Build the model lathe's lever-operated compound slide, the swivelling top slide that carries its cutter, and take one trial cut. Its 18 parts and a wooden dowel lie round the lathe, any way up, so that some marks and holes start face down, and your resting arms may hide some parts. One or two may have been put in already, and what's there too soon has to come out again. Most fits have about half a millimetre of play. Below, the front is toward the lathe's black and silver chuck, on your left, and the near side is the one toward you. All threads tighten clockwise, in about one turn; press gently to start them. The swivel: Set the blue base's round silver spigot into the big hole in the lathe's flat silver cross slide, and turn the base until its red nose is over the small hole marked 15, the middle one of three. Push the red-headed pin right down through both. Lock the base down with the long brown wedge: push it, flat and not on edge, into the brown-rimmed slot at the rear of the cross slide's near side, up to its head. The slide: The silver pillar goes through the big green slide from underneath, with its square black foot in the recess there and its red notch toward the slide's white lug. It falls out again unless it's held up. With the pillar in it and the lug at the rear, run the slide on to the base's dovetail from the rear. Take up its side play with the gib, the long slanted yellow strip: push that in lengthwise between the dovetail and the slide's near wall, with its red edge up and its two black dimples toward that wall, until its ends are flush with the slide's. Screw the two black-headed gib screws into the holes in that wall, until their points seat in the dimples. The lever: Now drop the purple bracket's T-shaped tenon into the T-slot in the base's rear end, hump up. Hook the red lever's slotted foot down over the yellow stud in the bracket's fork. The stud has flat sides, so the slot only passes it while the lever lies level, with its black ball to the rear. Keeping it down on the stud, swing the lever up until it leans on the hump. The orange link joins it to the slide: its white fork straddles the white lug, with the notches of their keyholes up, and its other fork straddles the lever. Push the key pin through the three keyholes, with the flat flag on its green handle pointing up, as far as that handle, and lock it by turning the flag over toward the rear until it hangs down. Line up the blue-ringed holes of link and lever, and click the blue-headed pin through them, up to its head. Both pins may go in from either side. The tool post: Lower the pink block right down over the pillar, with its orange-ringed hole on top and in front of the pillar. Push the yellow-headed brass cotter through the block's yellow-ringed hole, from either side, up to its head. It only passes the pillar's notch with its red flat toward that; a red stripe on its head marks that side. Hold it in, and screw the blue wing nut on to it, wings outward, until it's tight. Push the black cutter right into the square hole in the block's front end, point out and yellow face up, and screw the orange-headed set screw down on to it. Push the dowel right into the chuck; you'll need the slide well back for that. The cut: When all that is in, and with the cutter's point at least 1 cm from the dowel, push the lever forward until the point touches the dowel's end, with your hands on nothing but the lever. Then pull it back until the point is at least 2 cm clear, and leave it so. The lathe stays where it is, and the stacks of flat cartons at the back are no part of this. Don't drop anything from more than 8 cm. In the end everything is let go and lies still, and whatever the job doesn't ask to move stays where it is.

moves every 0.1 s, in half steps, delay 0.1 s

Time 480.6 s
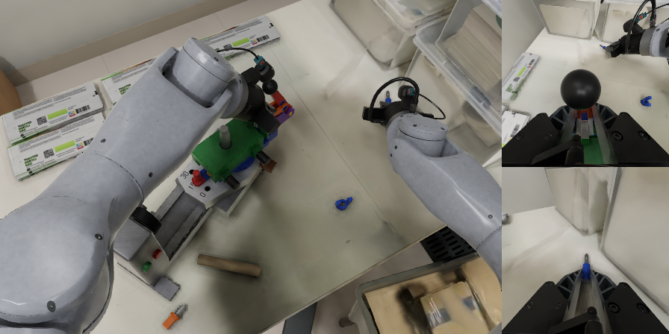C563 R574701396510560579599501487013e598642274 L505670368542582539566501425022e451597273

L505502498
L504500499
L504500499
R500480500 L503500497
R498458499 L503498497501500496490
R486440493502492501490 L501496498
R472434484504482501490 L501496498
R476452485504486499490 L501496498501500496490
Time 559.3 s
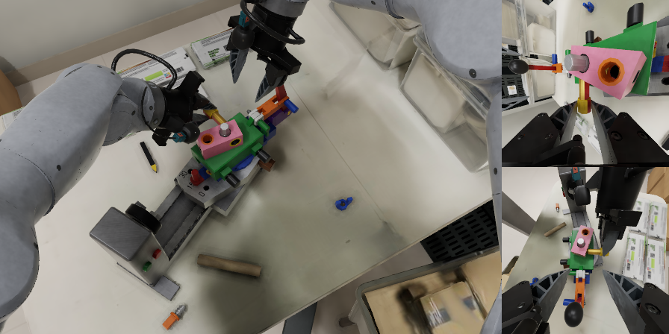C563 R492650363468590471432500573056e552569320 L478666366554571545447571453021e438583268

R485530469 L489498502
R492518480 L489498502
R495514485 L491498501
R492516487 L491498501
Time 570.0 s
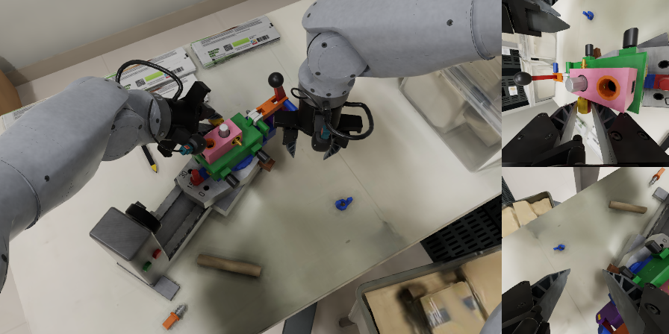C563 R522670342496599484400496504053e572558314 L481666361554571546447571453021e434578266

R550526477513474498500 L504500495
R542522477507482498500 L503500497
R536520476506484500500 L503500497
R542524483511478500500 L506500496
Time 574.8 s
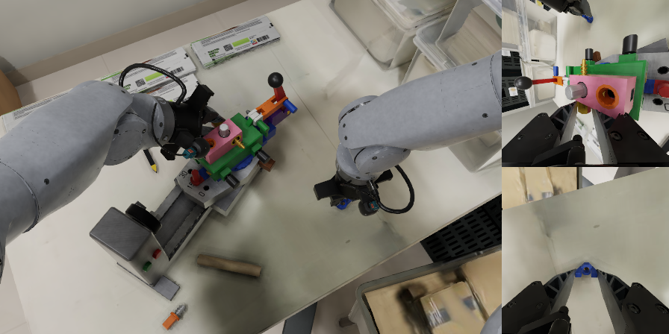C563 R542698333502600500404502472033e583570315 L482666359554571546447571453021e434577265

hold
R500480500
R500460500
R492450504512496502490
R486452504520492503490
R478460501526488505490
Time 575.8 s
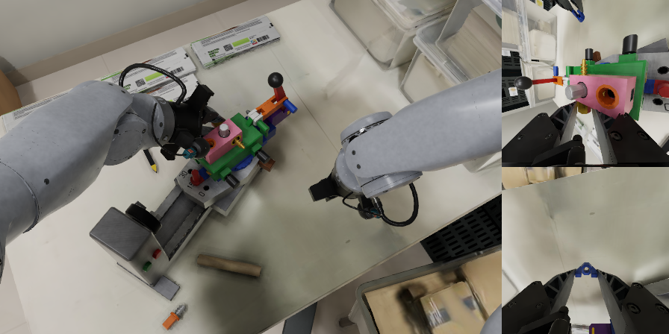C563 R535684335496596528408507462033e588564311 L482666359554571546447571453021e434577265

R470480494531486509490e501506503
R470482496531486509490
R469486491528486510490
R468486493528484512490
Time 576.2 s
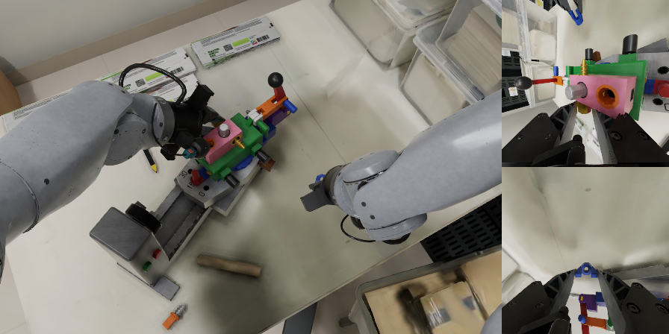C563 R529679336485585550411511455033e587564312 L482666359554571546447571453021e434577265

R472490490528484512490
R474490491528486512490
R472492490526486511490
R471492492525486513490
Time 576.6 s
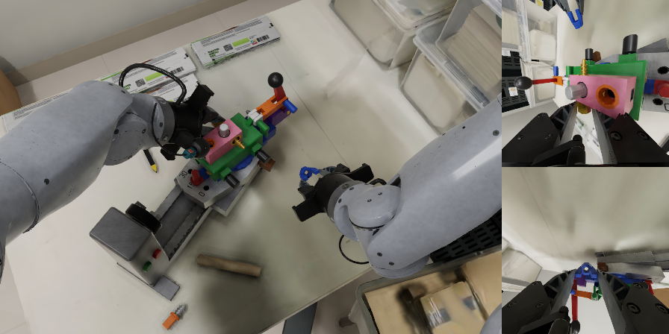C563 R521674337471570566415513449033e581567315 L482666359554571546447571453021e434577265

R472494490526486516490
R473494493526488516490
R473496493524486515490e491558514
R470494496524486515490e516566508
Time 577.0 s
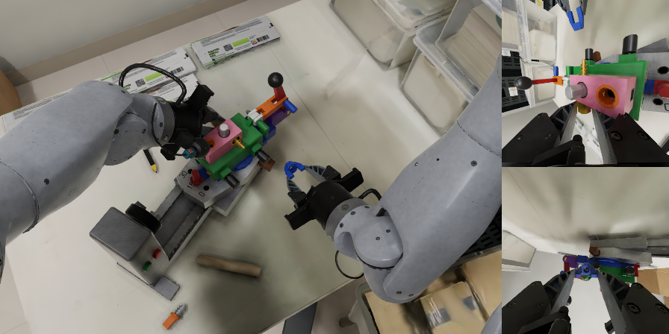C563 R514671337456549575419514443033e572574319 L482666359554571546447571453021e434577265

R477494500524492517490
R473492499525490519490
R469492498524486521490e532570492
R470494500522486521490e547572487
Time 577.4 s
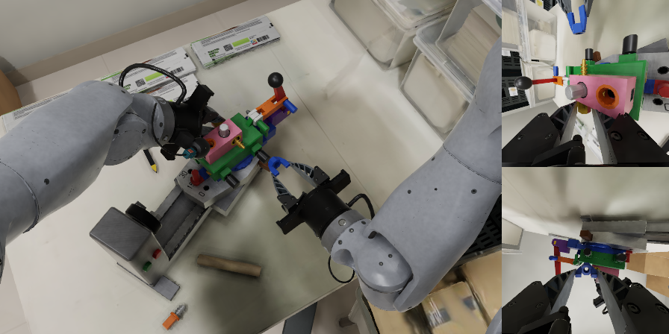C563 R506667337443527578423515438033e574587320 L482666359554571546447571453021e434577265

R485496507519494519490
R492500504512496513490
R488502504508496507490e528532486
R485498507507498505490e533530484
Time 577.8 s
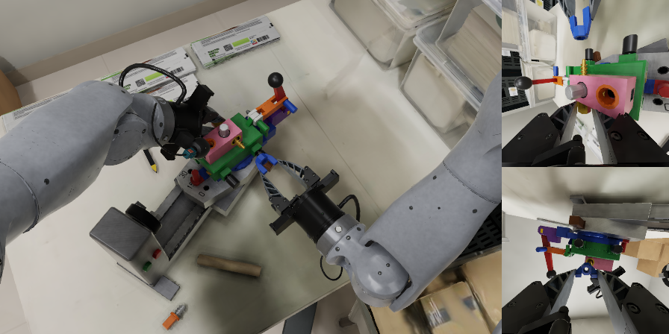C563 R501665337435510576426515435033e579597319 L482666359554571546447571453021e434577265

R494498511504500506490
R494500506
R492498506503498503490e524518487
R490496505505498504490e529524483
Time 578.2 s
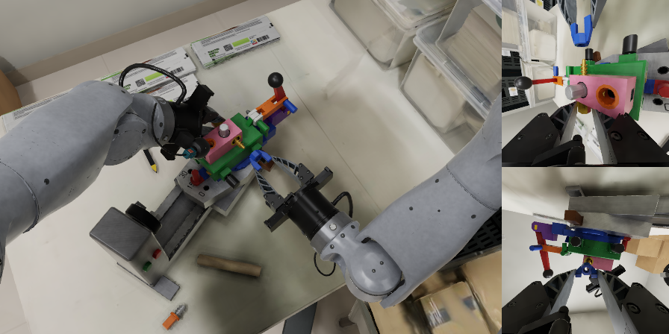C563 R499665339434505575426514434033e582601317 L482666359554571546447571453021e434577265

R499502508503500503490
R496502505503498503490
R495498502e520516486
Re522514486
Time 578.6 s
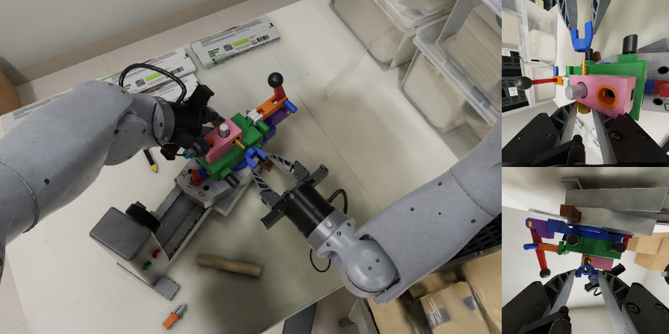C563 R497664340433501574427515433033e585604315 L482666359554571546447571453021e434577265

R506502502
hold
hold
hold
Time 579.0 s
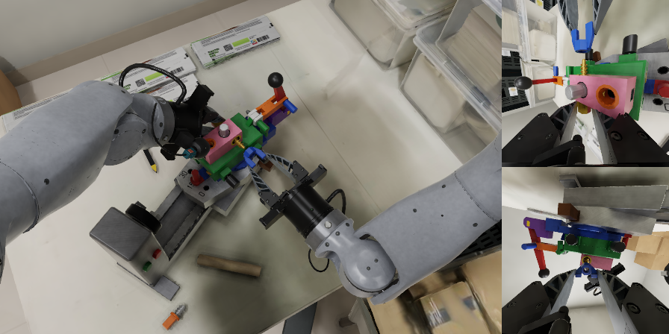C563 R497664340433501574427514434033e588606313 L482666359554571546447571453021e434577265

hold
Re522514484
Re545528467
R508504501e553534457
R512506502e550534454
R511508500e546536453
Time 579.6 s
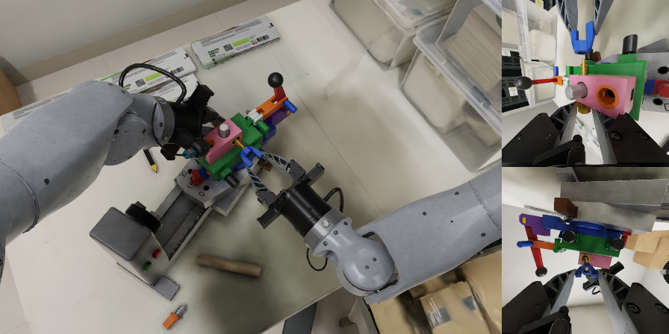C563 R496663340432500573427515433033e595611307 L482666359554571546447571453021e434577265

R511508500e541536449
R509510499e538538445
R510510497e535538442
R510510497e531538441
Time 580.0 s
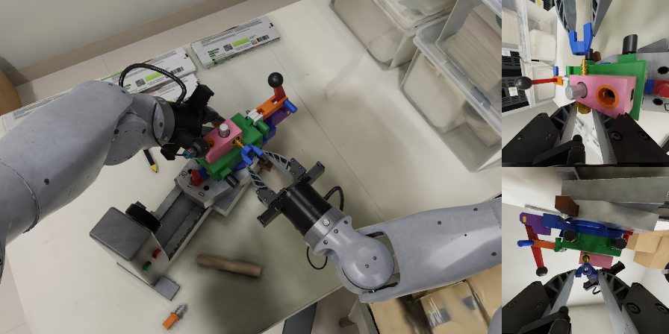C563 R496663340432500574427515433033e603618297 L482666359554571546447571453021e434577265

R508512494e526538439
R506512494e520538437
R505510493e516538436
R506510496e512538434
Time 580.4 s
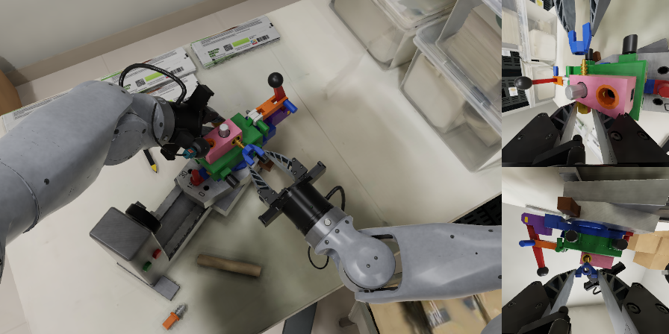C563 R497663340432500574427516433033e608626285 L482666359554571546447571453021e434577265

R504508495e507538432
R504508495e503536431
R504506495e498536432
R503504497e494534432
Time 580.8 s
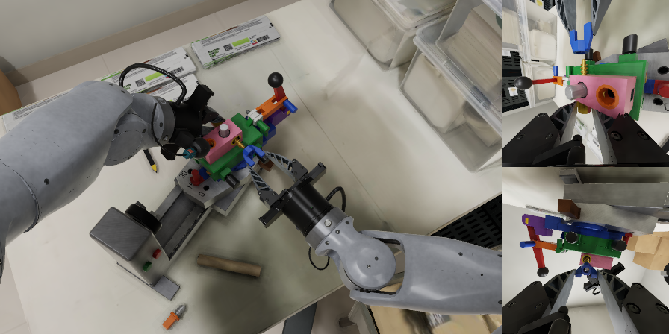C563 R497664340432501574427516433034e609633272 L482666359554571546447571453021e434577265

R503504499e488534430
hold
R503502499
hold
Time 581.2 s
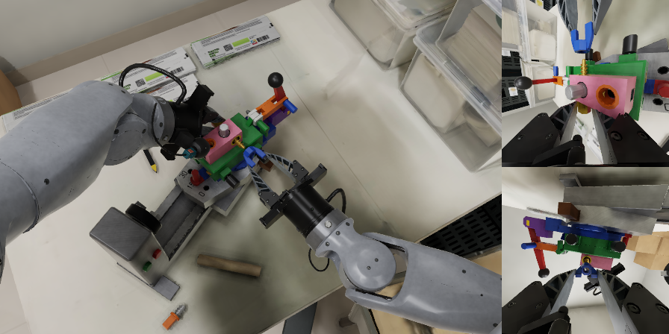C563 R497664340433501574427515434034e608638262 L482666359554571546447571453021e434577265

hold
hold
Re506488525
Re509474552
Re510466567
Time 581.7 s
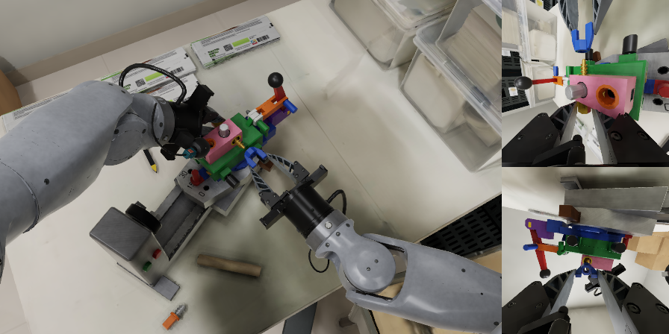C563 R498665340434501575426514434034e608636265 L482666359554571546447571453021e434577265

R497496501e505464570
R497494501e502464568
R497494501e496462566
R497494503e491462567
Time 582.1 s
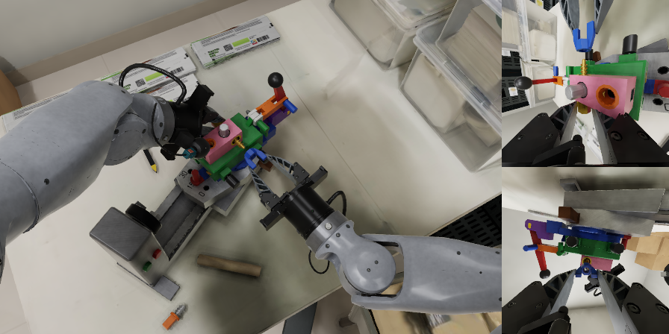C563 R498665339434502575426514434033e609630278 L482666359554571546447571453021e434577265

R497492503e492472548
R498492506
R499494504
hold
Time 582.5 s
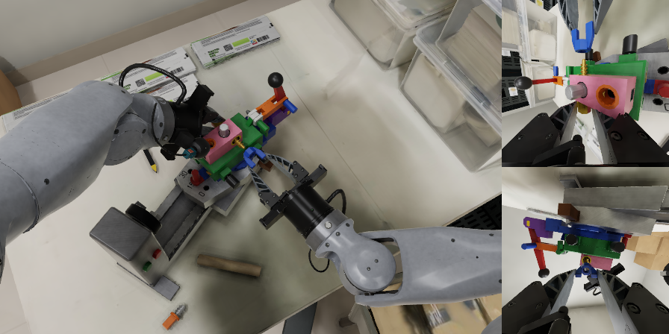C563 R497664340433501574427515434033e608625285 L482666359554571546447571453021e434577265

hold
hold
R499502502 L503500499
R499504504
R498506506
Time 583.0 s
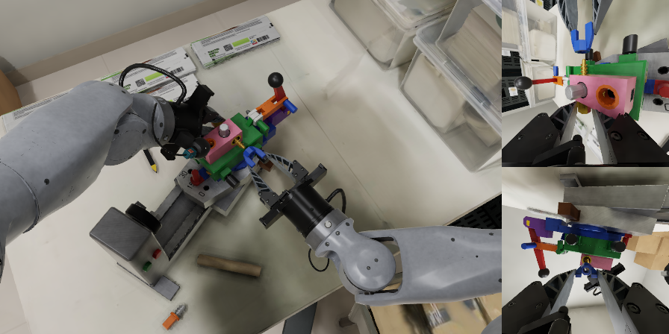C563 R497664340433501574427515434033e608625286 L482666359554571546447571453021e434577265

R496506505 L503500497
R495502507 L503500497
R493500508
R493500508
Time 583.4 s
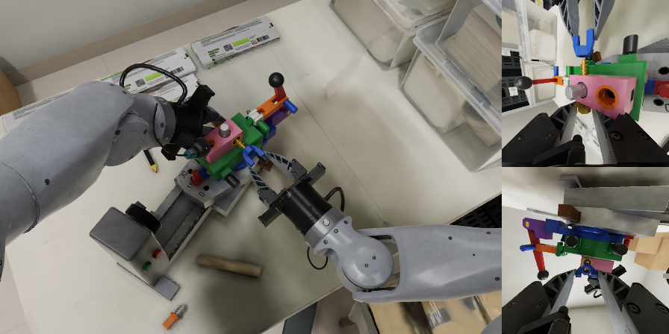C563 R497665341433501574427515434034e607626286 L482666359554571546447571453021e434577265

R493500508
R493500508
R493500508
R493498508
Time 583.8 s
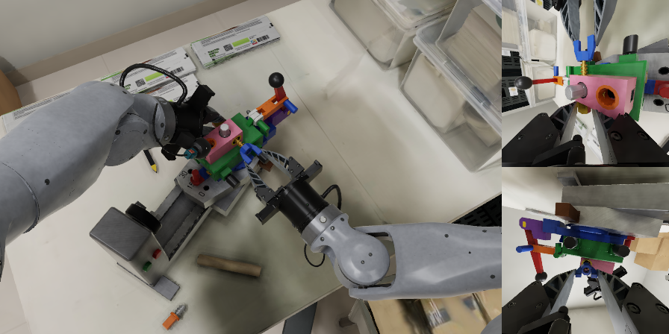C563 R495665342433501574427514433034e606627286 L482666359554571546447571453021e434577265

R492498510
R495498507
R497500503
hold
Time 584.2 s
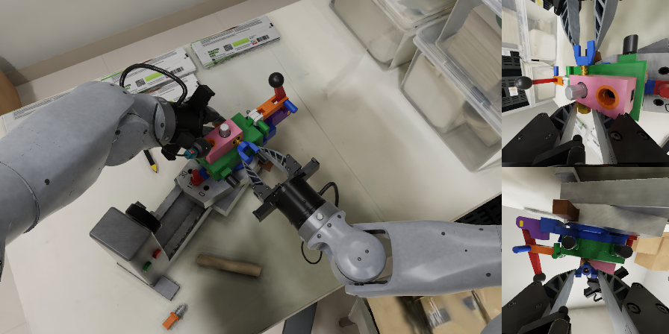C563 R494665343433501574427514433034e605628287 L482666359554571546447571453021e434577265

hold
R501500503
R501500504
R499500502485502518490
R499500502469502536490
R500500500465502541490
R500500500465500541490
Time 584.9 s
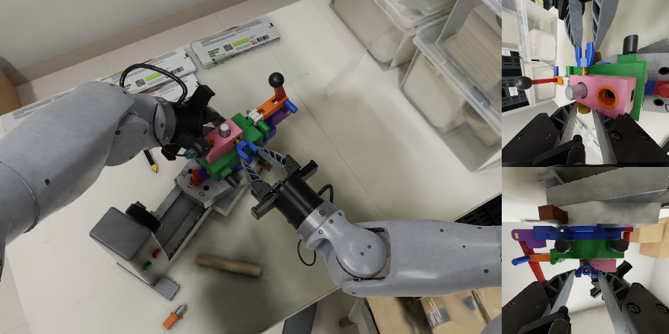C563 R494665344433501574426492433034e605628286 L482666359554570546447571453021e434577265

R501500498465500541490
R501500498465502539490
R501500498465502539490
R500500500465500541490
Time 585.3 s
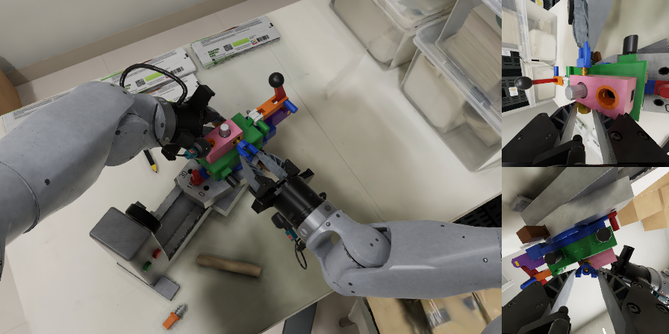C563 R494665343433501574434453441033e605629285 L482666359554570546447571453021e434577265

R500498500465500541490
R501498498465502539490
R501498498463502538490e505518468
R501500498463502540490e505522461
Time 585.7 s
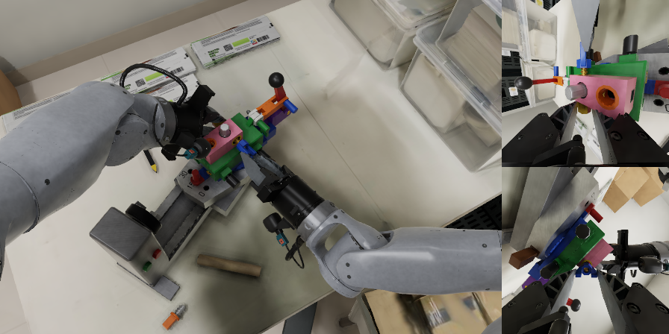C563 R493665343433501574453422458033e606630283 L482666359554570546447571453021e434577265

R503500497464502543490
R503500499465502541490
R503500499465500541490
R501500498463500540490
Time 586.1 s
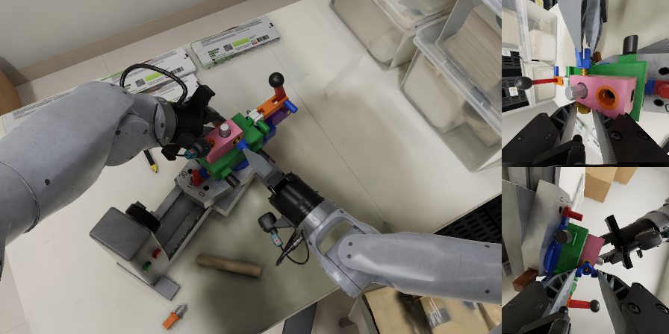C563 R493664343433501574480403483033e606633277 L483666359554570546447571453021e434577265

R503500499463502540490
R503500499463502540490
R503500499465502539490
R503500497465502539490
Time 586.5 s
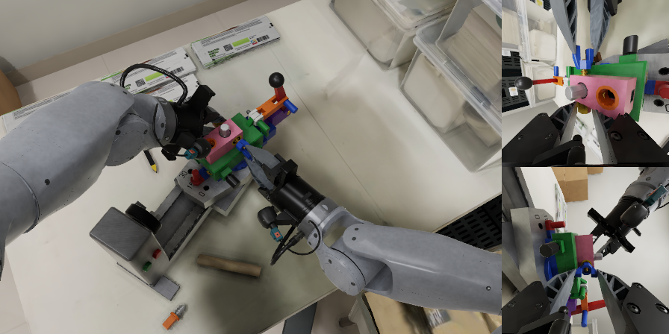C563 R493664344433501574510401510033e606636271 L483666359554570546447571453021e434577265

R503500497465502541490
R503500497463502540490
R503500497463502540490
R503500497465502541490e492516463
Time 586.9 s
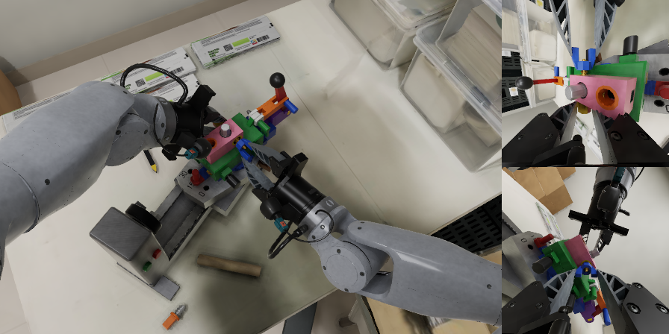C563 R493663344433501574538415536033e605639266 L483666359554570546447571453021e434577265

R503500497465502541490e492516463
R503502497462500542490
R503500497463500540490
R505500498465502539490
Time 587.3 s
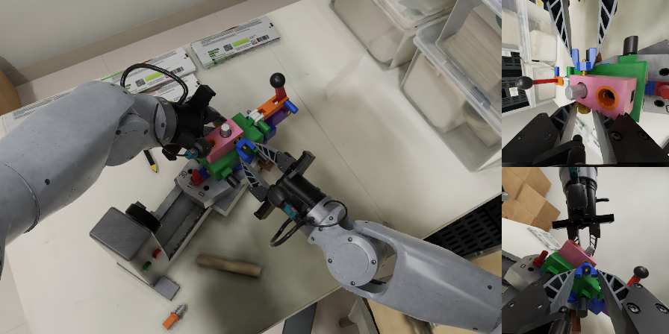C563 R493663344433501574560443555033e603642261 L483666359554570546447571453021e434577265

R503502497465502541490
R503502499465502541490
R503502499465500541490
R504502499465500541490
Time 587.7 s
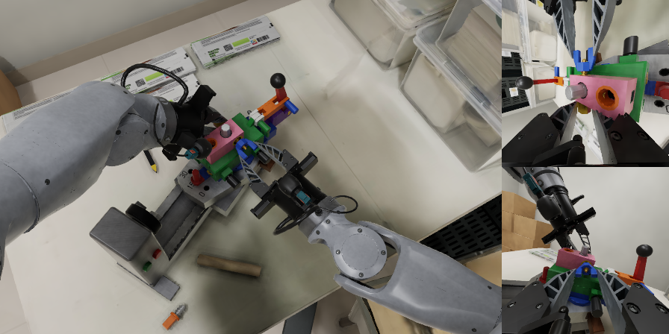C563 R493663344433501574573479566033e602644257 L483666359554570546447571453021e434577265

R504502499465500539490e485512469
R504502499463502538490e484512467
R504502499463502540490
R503502499465502541490
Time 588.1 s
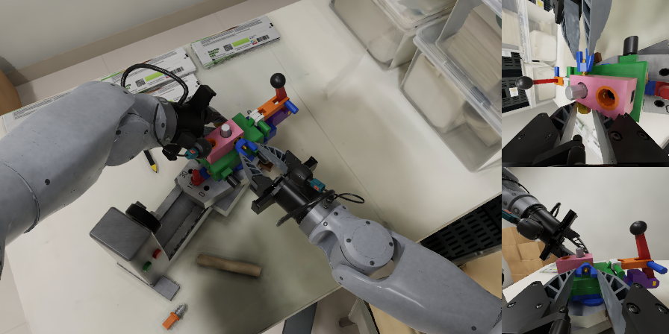C563 R494663345433501574573519566033e599646252 L483666359554570546447571453021e434577265

R504502499465502539490
R504502499465500539490
R504502499465500539490
R504504499465502541490
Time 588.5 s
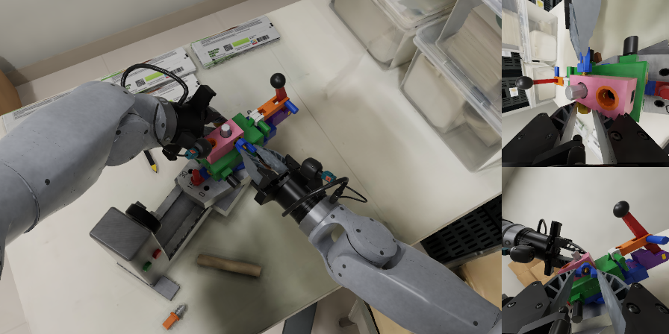C563 R494663345433501574562556555033e596648248 L483666359554570546447571453021e434577265

R504504499465502541490
R504504499465500539490
R504504499463500538490
R504504499463502540490e472510465
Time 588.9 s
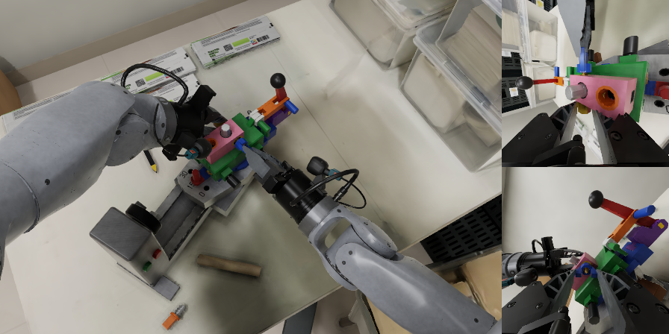C563 R494663345433501574540584536033e593650244 L483666359554570546447571453021e434577265

R503504499465502541490e468512464
R504504499465502541490
R503504499465502539490
R503504499465502539490
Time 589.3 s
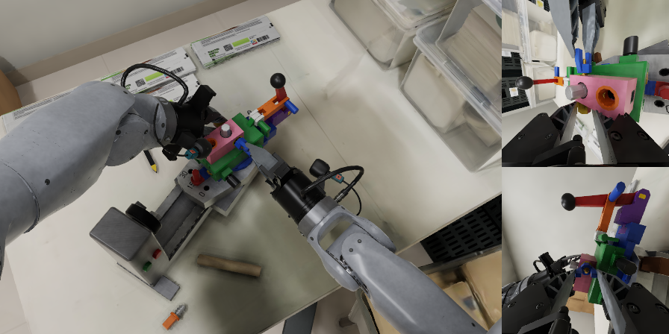C563 R494664345433500574513599511033e587652239 L483666359554570546447571453021e434577265

R503504499463500540490
R503504499463500540490
R503504499465502539490
R503504499465502539490e466504471
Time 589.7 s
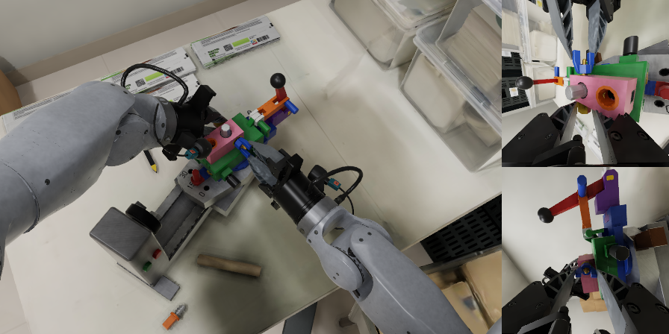C563 R494664345433501574483597484033e582653235 L483666359554570546447571453021e434577265

R503504499463502540490e463504472
R503504499463502540490
R503504499465500541490
R503504499465500541490
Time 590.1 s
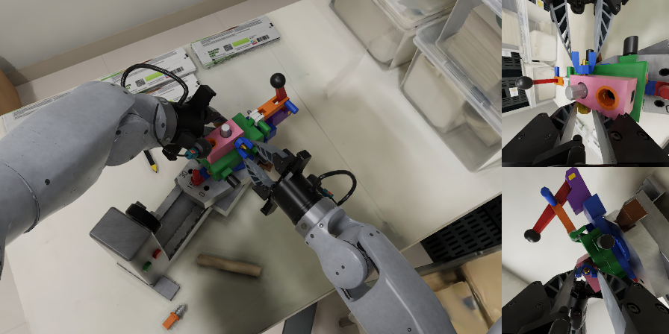C563 R494664345433501574456580459033e576654231 L483666359554570546447571453021e434577265

R503502499465502539490
R503502499465502539490
R503502499479502522490
R503502499494500504490
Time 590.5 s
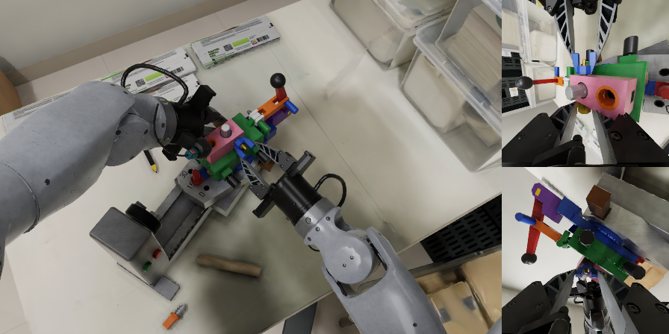C563 R493665345433500574437553443033e572654228 L483666359554570546447571453021e434577265

R503502499
R504502499
R504502499
R503502499
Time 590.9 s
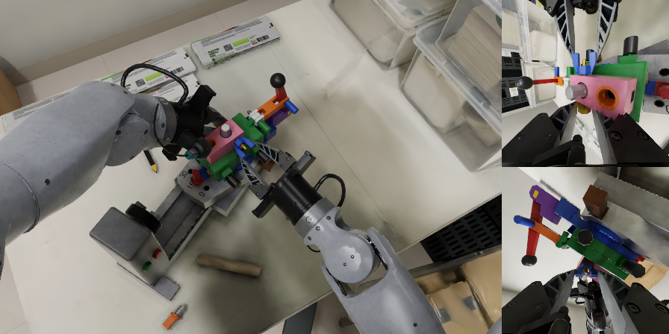C563 R493665345433501574437552442033e571654228 L483666359554570546447571453021e434577265

R503502499
R504502499
R504502499
R503502499
R503502499
R504502499
R504502499
R503502499500502500514
R502500501500502500511
R501498498500502500509
R499494496502502501500
R499496496528502469500
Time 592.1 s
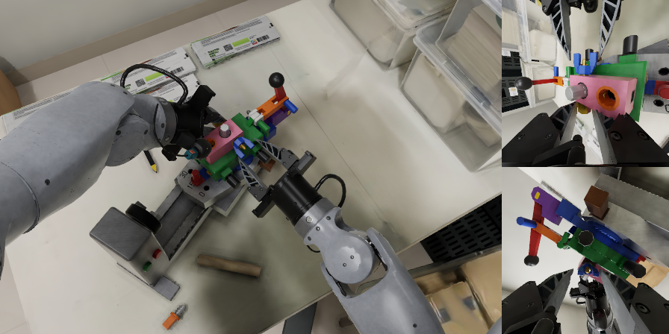C563 R494664345434501575436552443043e571654228 L483666359554570546447571453021e434577265

R498498495553500440500
R497498497560498432500
R499500497560498430500
R497500497560498430500
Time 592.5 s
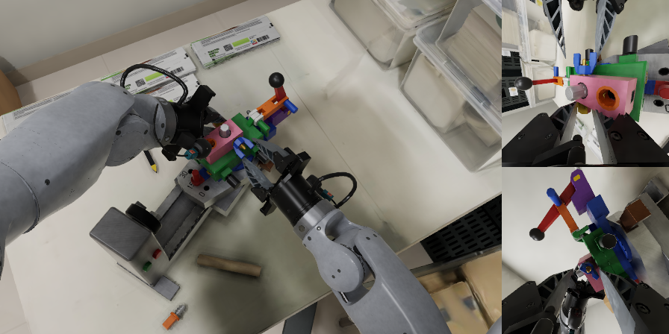C563 R494664345435500576466589471043e576653230 L483666359554570546447571453021e434577265

R497500497560498430500
R497500497558498431500
R497500497558498431500
R497498497560496430500e529494527
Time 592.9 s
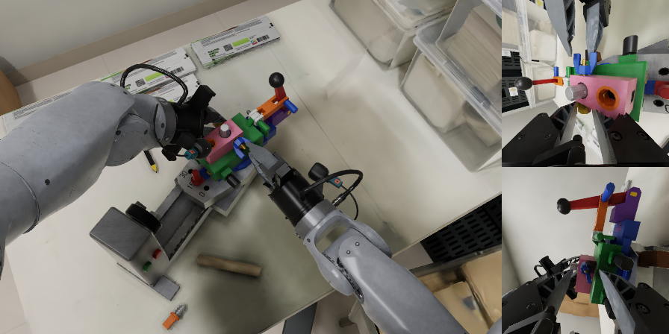C563 R494664345435500576517597514043e584652236 L483666359554570546447571453021e434577265

R496500499560496430500e525494526
R498500499560500430500
R496502499559498429500
R497500497558498431500
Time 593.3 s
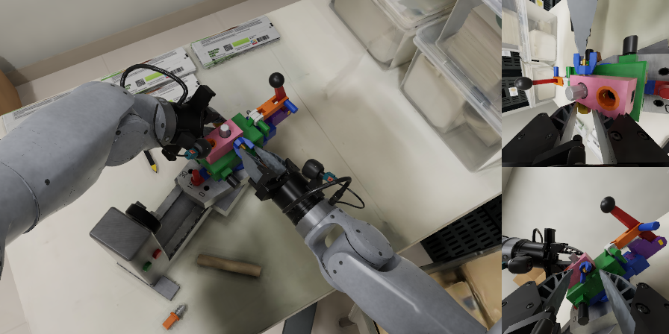C563 R494664345435501576561560552043e590651242 L483666359554570546447571453021e434577265

R498496499560498432500
R497498497560498430500
R496498499560498430500
R497498497560496432500
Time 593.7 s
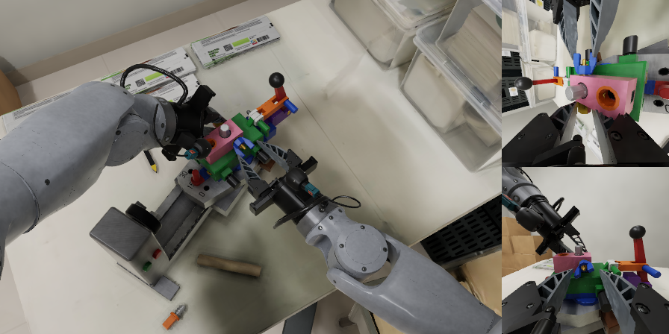C563 R494664345435501576576494565043e596648248 L483666359554570546447571453021e434577265

R496498499560498430500e517488525
R498500499535498459495e506496513
R496498501508496494495
R497498501500498500460
